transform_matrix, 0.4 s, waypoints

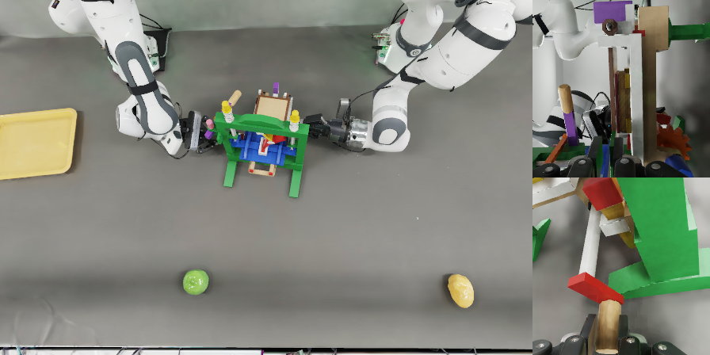R 328 -164 29, -12 74 -66, 93 -16 -34, 19. L 327 97 122, -20 -98 0, 0 0 -100, 11. Camera 827 39 1061, -32 -4 -95, 0 100 -4
right matrix: 0.356 0.927 -0.121 0.328 0.657 -0.155 0.738 -0.164 0.665 -0.342 -0.664 0.029; gripper: 0.019
left matrix: -0.980 0.003 -0.200 0.327 0.200 -0.002 -0.980 0.097 -0.003 -1.000 0.001 0.122; gripper: 0.011

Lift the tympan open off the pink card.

right matrix: 0.361 0.926 -0.111 0.331 0.654 -0.167 0.738 -0.164 0.664 -0.339 -0.666 0.032; gripper: 0.000
left matrix: -0.984 0.004 -0.178 0.331 0.178 0.005 -0.984 0.088 -0.003 -1.000 -0.005 0.118
